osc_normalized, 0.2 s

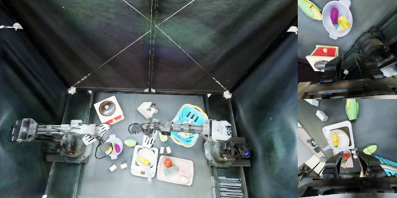R 10 -10 148, -23 4 -97, 92 -31 -23, 40. L 50 304 166, 10 11 -99, -64 77 3, 36. Camera -213 14 1235, 43 -1 -90, 2 -100 2

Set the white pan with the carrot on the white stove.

[0.002, 0.003, 0.002, 0.004, -0.006, -0.010, -0.30, 0.000, 0.000, 0.000, 0.000, 0.000, 0.000, -0.18]
